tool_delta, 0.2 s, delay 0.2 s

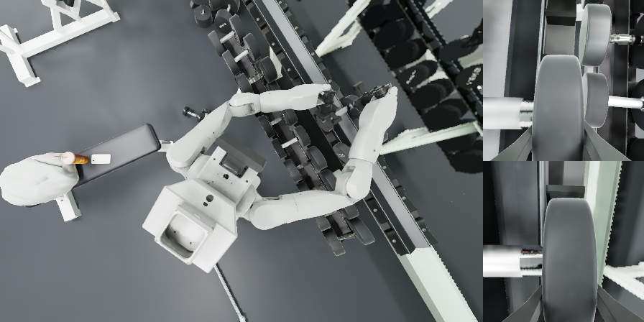R 699 842 420, 17 96 24, 82 -27 50, 34. L 540 893 346, 47 83 -29, -81 28 -51, 34. Base. Camera 1708, 4 99 10, 100 -4 0

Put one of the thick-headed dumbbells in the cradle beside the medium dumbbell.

R491485528506497500466 L481515523494497497466 B500500500
